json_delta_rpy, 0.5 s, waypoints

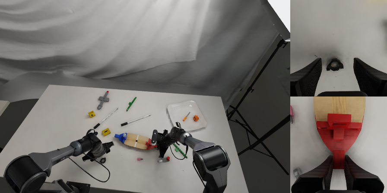R 290 -106 23, 5 37 -93, 99 -15 0, 18. L 203 209 53, 11 5 -99, 60 -80 3, 56. Camera -70 -37 919, 64 3 -77, 9 -100 3

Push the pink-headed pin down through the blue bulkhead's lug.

{"right": {"position": {"x": -15.8, "y": 4.6, "z": 0.6}, "rotation": {"roll": 0.1, "pitch": 0.1, "yaw": -8.7}, "grip": 0.03}, "left": {"position": {"x": 47.6, "y": -14.0, "z": 14.6}, "rotation": {"roll": 5.2, "pitch": -14.4, "yaw": -20.1}}}
